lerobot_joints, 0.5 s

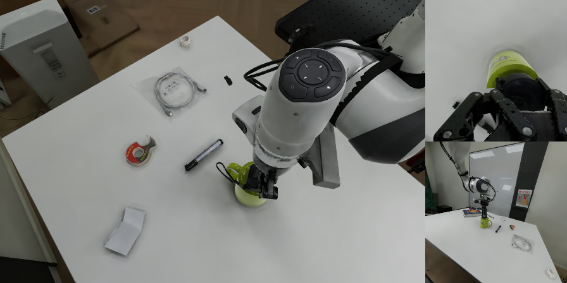R joints 14 30 -15 -117 11 145 41, 592 -8 110, -1 0 -100, 74 67 -1, 52. Camera 811 75 691, -30 -34 -89, -75 66 0
{"j1.pos": 13.7, "j2.pos": 29.9, "j3.pos": -14.6, "j4.pos": -117.3, "j5.pos": 10.9, "j6.pos": 145.2, "j7.pos": 40.8, "grip.pos": 59}

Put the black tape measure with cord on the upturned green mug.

{"j1.pos": 13.5, "j2.pos": 29.5, "j3.pos": -14.3, "j4.pos": -118.5, "j5.pos": 11.1, "j6.pos": 146.2, "j7.pos": 39.9, "grip.pos": 88}
